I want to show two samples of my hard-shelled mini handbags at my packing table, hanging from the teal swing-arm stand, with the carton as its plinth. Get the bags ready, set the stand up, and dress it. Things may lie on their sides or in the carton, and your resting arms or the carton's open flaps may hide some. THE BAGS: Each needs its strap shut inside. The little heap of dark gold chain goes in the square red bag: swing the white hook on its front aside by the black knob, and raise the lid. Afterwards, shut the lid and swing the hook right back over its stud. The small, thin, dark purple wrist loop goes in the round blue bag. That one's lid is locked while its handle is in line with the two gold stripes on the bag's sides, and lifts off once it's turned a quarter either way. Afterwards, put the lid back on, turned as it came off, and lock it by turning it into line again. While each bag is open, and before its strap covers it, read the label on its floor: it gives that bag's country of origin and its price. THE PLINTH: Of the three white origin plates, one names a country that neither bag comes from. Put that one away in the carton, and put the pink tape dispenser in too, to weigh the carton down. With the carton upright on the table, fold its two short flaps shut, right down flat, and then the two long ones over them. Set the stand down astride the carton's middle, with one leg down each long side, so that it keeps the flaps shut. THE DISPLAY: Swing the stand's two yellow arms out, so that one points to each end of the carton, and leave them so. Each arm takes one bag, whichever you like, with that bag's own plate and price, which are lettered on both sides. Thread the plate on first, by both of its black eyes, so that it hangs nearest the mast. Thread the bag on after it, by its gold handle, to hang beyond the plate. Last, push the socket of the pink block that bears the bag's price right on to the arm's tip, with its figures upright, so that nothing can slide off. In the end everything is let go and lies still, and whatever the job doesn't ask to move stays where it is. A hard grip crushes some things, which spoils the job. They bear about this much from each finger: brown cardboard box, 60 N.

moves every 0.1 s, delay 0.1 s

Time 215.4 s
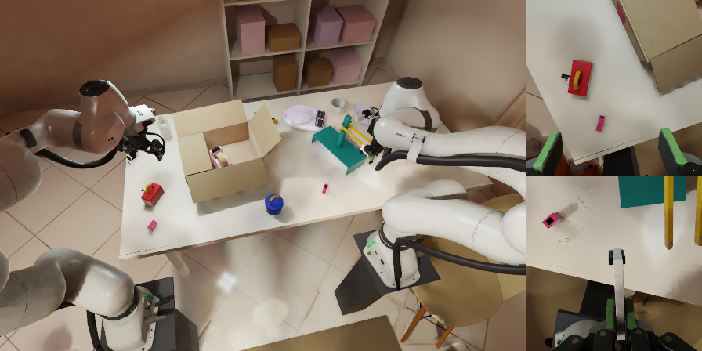C554 R605714425501600504586497551007e643621312 L401696408502599517599500488085e377607282

R453500508495495501492
R451501508495495501492
R449502508495495501492
R443501508496494501492
R451502506495495501492
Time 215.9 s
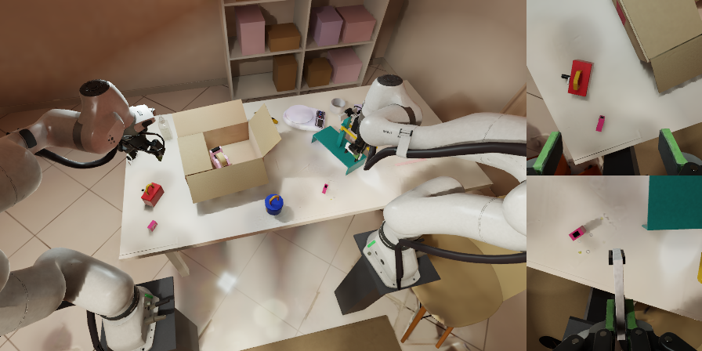C554 R591713427501600504581497559007e643615321 L401696408502599517599500488085e377607282

R449502506495495500492
R447503507495494500492
R442502507496494500492
R450503506495495501492
R449504505495495500492
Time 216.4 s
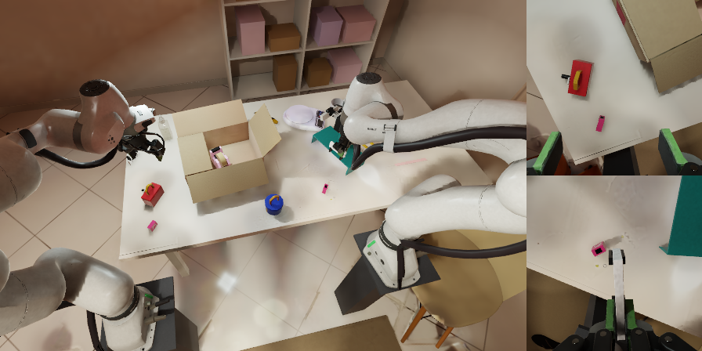C554 R576713429501600504575497567007e639610331 L401696408502599517599500488085e377607282

R447504506495495501492
R441503507496494501492
R449504505496495500492
R448504505495495500492
R446505505495495500492
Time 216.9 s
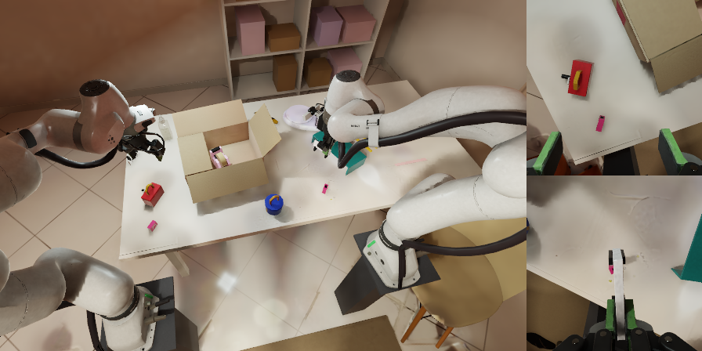C554 R562712431500600504568497573007e633606341 L401696408502599517599500488085e377607282

R440505506495494500492
R449505504496495500492
R447506504496495500492
R445506504496494501492
R440505505496493501492
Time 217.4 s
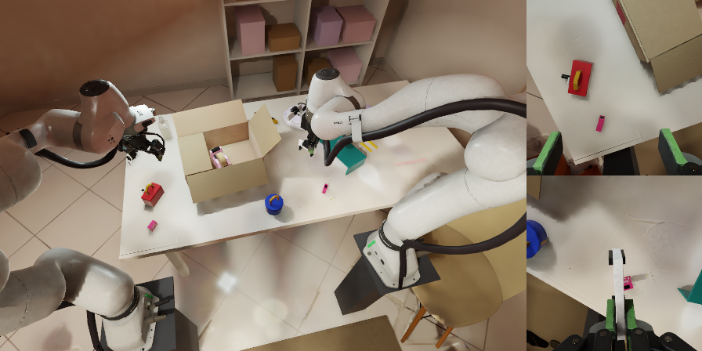C554 R548712433501600504562497579007e625604350 L401696408502599517599500488085e377607282

R449505503495495500492
R448506504495494500492
R446507504495494500492
R442506504495492500492
R451507503496493500492
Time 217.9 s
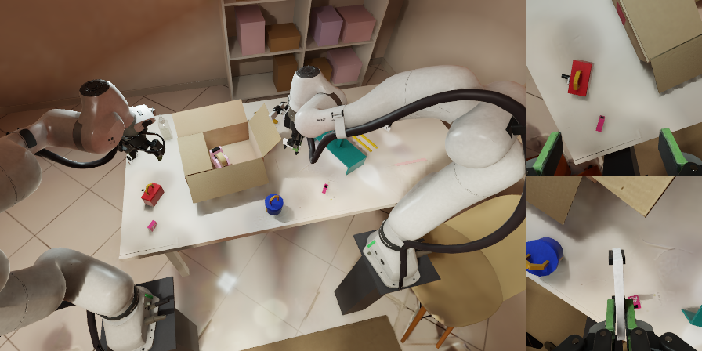C554 R533712436500600504555497583007e617604359 L401696408502599517599500488085e377607282

R450507503496493499492
R448507504496492499492
R443506505496491498492
R453507503496493498492
R454510506496492497492
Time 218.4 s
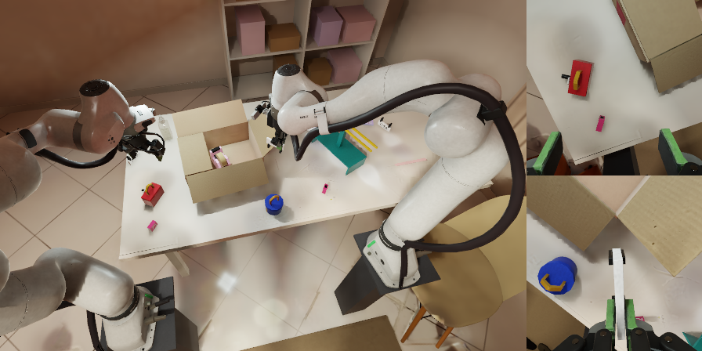C554 R516712437497600503548498588007e608605367 L401696408502599517599500488085e377607282

R454513509496491496492
R450514512497490496492
R458513509497492496492
R459518512497491496492
R460522516497490496492
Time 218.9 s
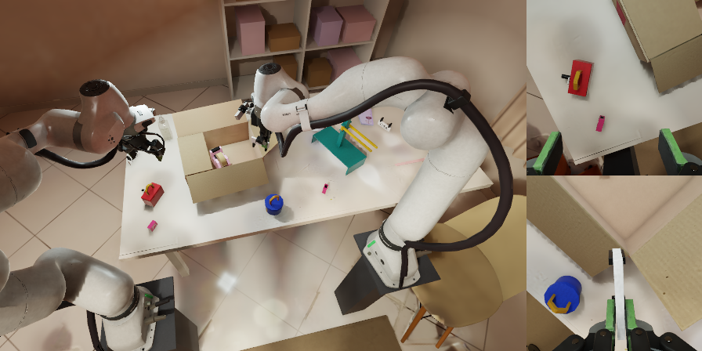C554 R502714441497600503539499592007e599609375 L401696408502599517599500488085e377607282

R457525520497489496492
R465523516497491496492
R467527519497491496492
R469531522497491496492
R468534526497490496492
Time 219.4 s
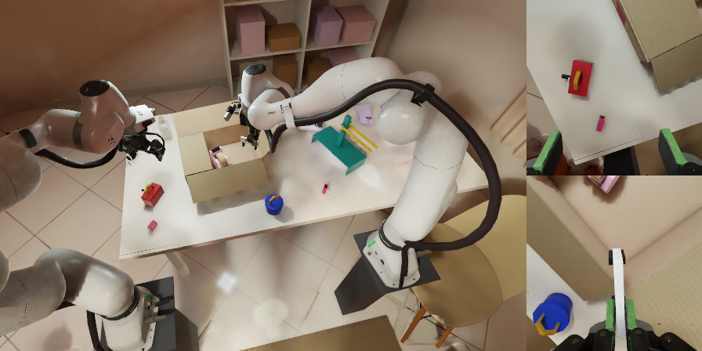C554 R492720448496600502529499596007e589616384 L401696408502599517599500488085e377607282

R474529521497492496492
R476532524498492496492
R477534526498492496492
R476537530498491496492
R480532523498493496492
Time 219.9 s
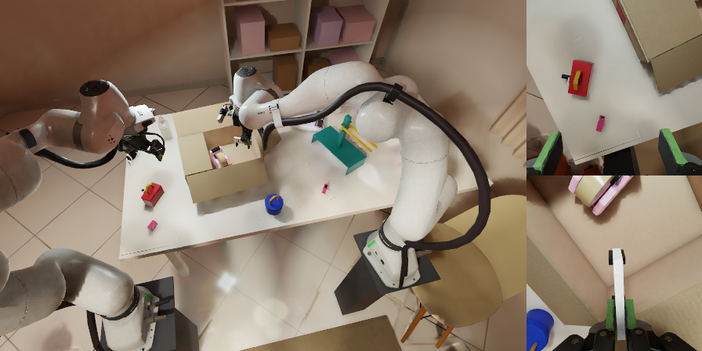C554 R484728457497600502520499598007e582624393 L401696408502599517599500488085e377607282

R482538520498494496492
R483543518498494496492
R484544516498494496492
R486550512498495497492
R488552508499496497492
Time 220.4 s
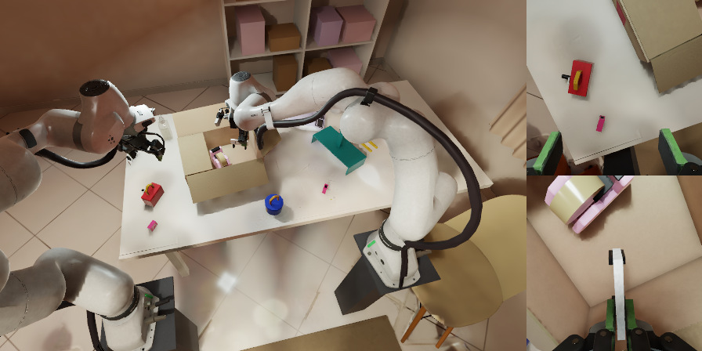C554 R480739465498600501513499599007e575634400 L401696408502599517599500488085e377607282

R489549505499497497492
R490545503
R490539502
R491533501
R492529501
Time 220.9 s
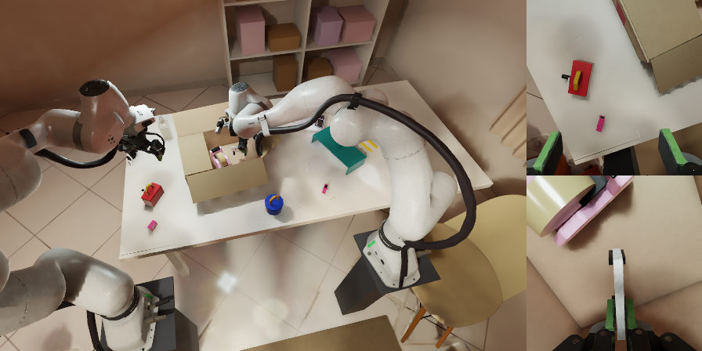C554 R479752466499600499511501599007e571641404 L401696408502599517599500488085e377607282

R492525500
R493523500
R493522500
R493520500
R493521499
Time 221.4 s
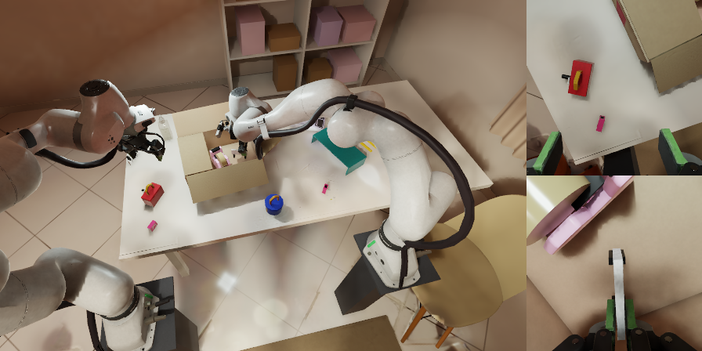C554 R479757467499600499511501599007e570644405 L401696408502599517599500488085e377607282

R493521499
R493519499
R494517499
R494515499
R494513499
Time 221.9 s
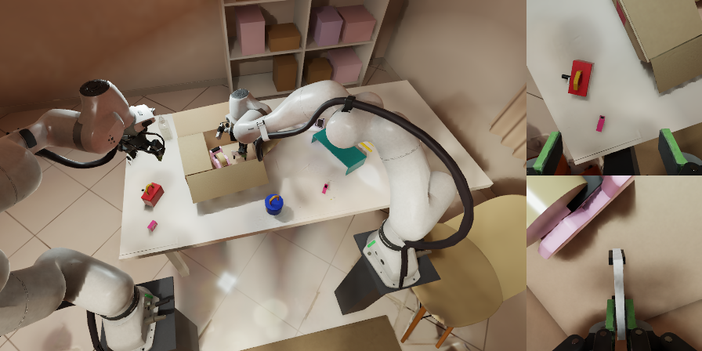C554 R479760467499600499511501599007e570645405 L401696408502599517599500488085e377607282

R494512499
R494512499
R494512499
R495509499
R497505499
hold
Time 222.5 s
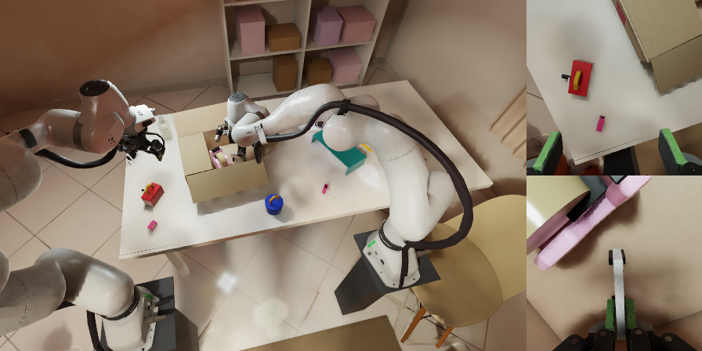C554 R477763466500600500510500600007e568648405 L401696408502599517599500488085e377607282

hold
R502499500
R503499500
R502499499
R502499499
R502499499
R502499499
R502499499
R502499499
R502499499500501500522 L503508512499497499486
R502499499500501500522 L506516524498495499486
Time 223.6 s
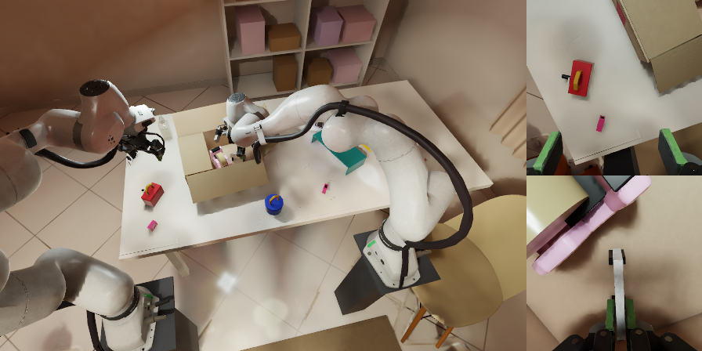C554 R477763467500600500510500600007e567648405 L401696408502599517599500489084e377606284

R502499499500501500522 L509523536497492499490
R502499498500501500513 L512529543496491498486
R501499498 L514531546495490498486
R501499498 L516531547495490497486
R501486498 L517530547495490497479
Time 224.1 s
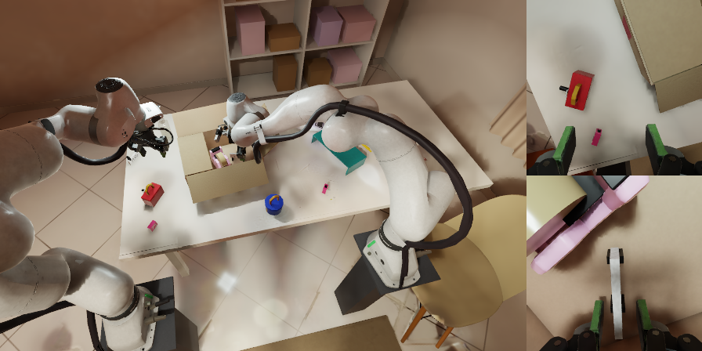C554 R477763467500600500510500599030e567648405 L403704419500599514600501497061e382604297

R501473498 L518529547495490497487
R501461498 L518528547495490497489
R503452497499500501500 L517528547496490497485
R504450495 L517528547496489497486
R505450494498499502500 L516529547496489497489
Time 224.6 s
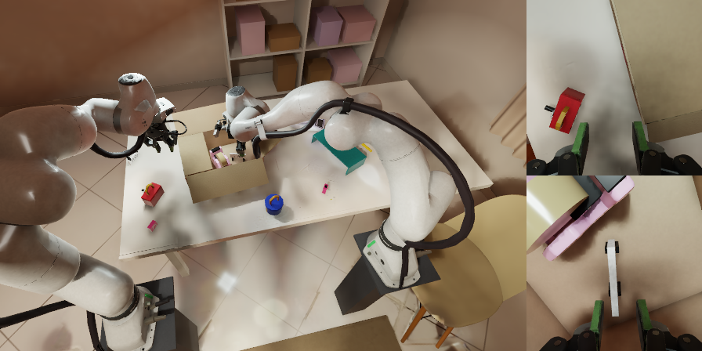C554 R477754468501600501511499599030e569644404 L407714435499600509600500508036e390606319

R511453490498497503494 L516529547496489498486
R517454487497495504494 L516529547496490498487
R522455484496494504500 L517528546496490498490
R528456482496492505494 L517528545495490498483
R532457481496491506494 L516527543494490498483
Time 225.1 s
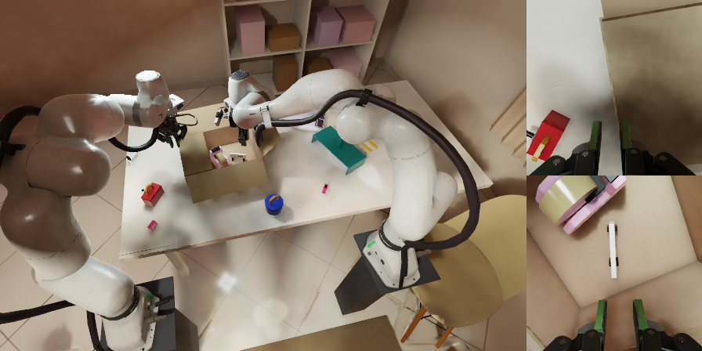C554 R481737467498600501508499600023e576634400 L411724451499600506598500520015e397613337

R534459479496491507495 L515527542494490498486
R527469482497492506500 L512520532495492498500
R527470483498492507493 L509520522496494498500
R527470483498491508493 L507520514497495498500
R530467483499491509493 L506521508497496497500
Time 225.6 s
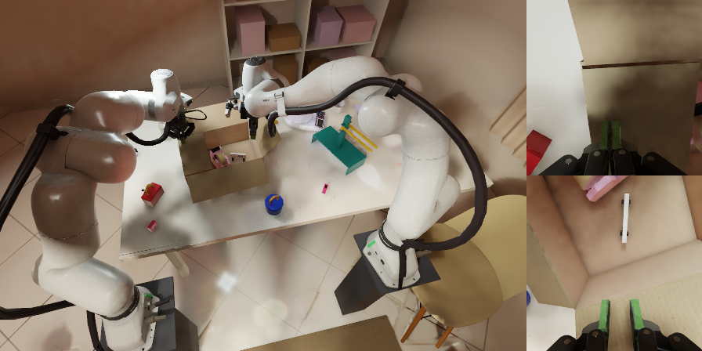C554 R491724463494600497500503600014e586622395 L414734463497600503596502528000e402622351

R524472488500492508500 L505516504497497497500
R527473494500492509489 L504512502498497497500
R529474499500490511489 L503508501498498497500
R533474504500489512491 L504506500499498497500
R526480505501491510500 L504504500499498497500
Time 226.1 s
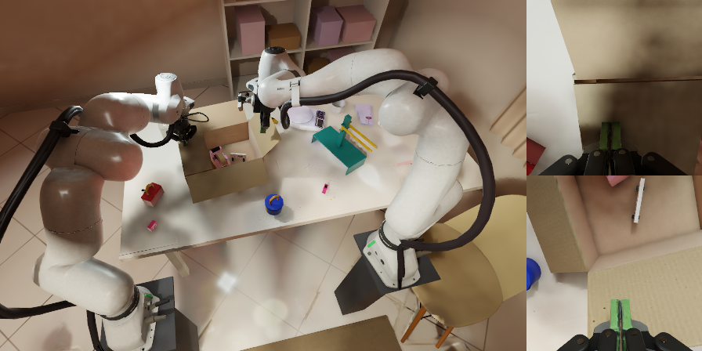C554 R502714461487599493491505599000e596615388 L415739465497600501595503530000e403626355

R525487513501492510500 L504503500499498497500
R523494520501491511500 L504503500499498497500
R525499528501490512500 L504503499499499497500
R519501526502492510500 L504503499499499497500
R517504530502493509500 L504503499499499497500
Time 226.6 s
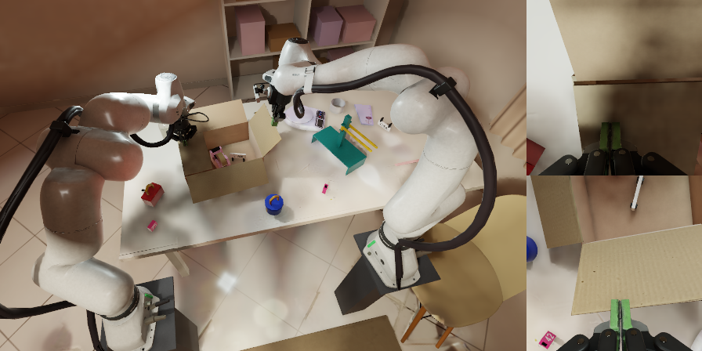C554 R514710467479597490480505598000e602612386 L415739465497600501595503530000e403626356

R515506533502493509500 L504503499499499497500
R514509539502492510500 L503503499
R509509534502493509500 L503503499
R504517534502494509500 L502503498
R497524532502494509500 L502503498
